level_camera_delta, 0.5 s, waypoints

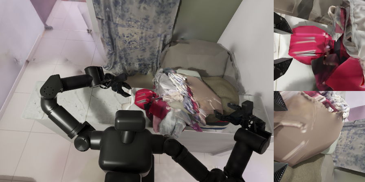R 536 940 410, -35 59 73, 90 1 43, 103. L -33 1088 589, 63 77 1, -1 2 -100, 53. Camera 1240, 2 88 48, 100 -2 0

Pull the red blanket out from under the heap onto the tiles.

L571523511498515505494
